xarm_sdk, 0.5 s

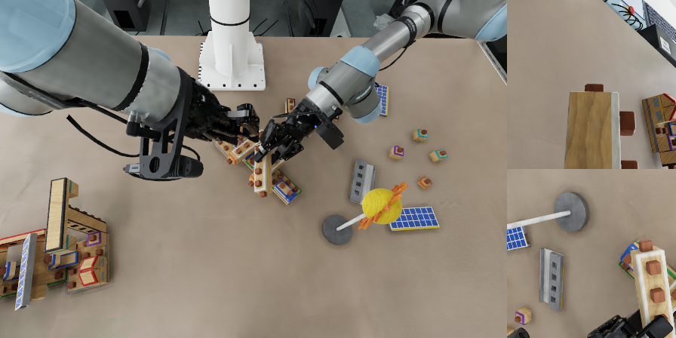R 567 20 341, -17 57 -80, -24 -81 -53, 43. L 529 74 178, 45 -69 -57, -1 -64 77, 44. Camera 800 5 697, -43 7 -90, 6 100 5
right.set_servo_cartesian([566.6, 20.4, 340.8, -146.5, 16.1, -6.3])
right.set_gripper_position(419)
left.set_servo_cartesian([529.4, 74.2, 177.9, 126.3, -17.2, 21.2])
left.set_gripper_position(425)

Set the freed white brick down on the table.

right.set_servo_cartesian([556.8, 27.1, 234.4, -139.5, 11.8, 4.9])
right.set_gripper_position(415)
left.set_servo_cartesian([528.2, 70.6, 177.9, 126.0, -17.2, 21.2])
left.set_gripper_position(31)
